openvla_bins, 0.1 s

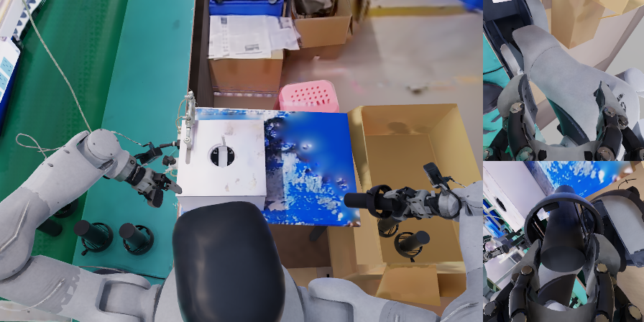R 430 119 953, -53 6 85, 57 77 30, 52. L -203 101 956, 66 52 54, 75 -41 -52, 77. Camera 1181, -1 -44 -90

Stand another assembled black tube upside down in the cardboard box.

148 134 134 114 148 128 64 110 138 128 123 108 136 166
